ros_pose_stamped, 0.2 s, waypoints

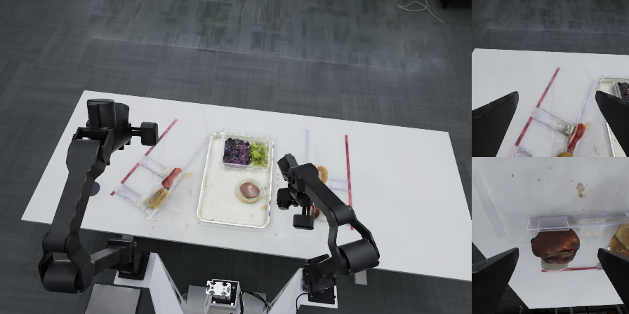R 227 -275 78, 0 -41 -91, 100 -9 4, 86. L 349 294 298, 74 1 -67, 2 -100 1, 86. Camera -91 -36 999, 46 3 -89, 9 -100 2
right_pose: {position: {x: 0.2274, y: -0.2755, z: 0.0779}, orientation: {x: 0.724, y: 0.658, z: -0.139, w: 0.154}}
right_gripper: {position: 0.0859}
left_pose: {position: {x: 0.3485, y: 0.2942, z: 0.2976}, orientation: {x: 0.914, y: 0.009, z: 0.407, w: 0.001}}
left_gripper: {position: 0.0860}

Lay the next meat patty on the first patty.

right_pose: {position: {x: 0.2272, y: -0.2817, z: 0.0639}, orientation: {x: 0.727, y: 0.655, z: -0.139, w: 0.150}}
right_gripper: {position: 0.0857}
left_pose: {position: {x: 0.3485, y: 0.2942, z: 0.2977}, orientation: {x: 0.914, y: 0.009, z: 0.407, w: 0.001}}
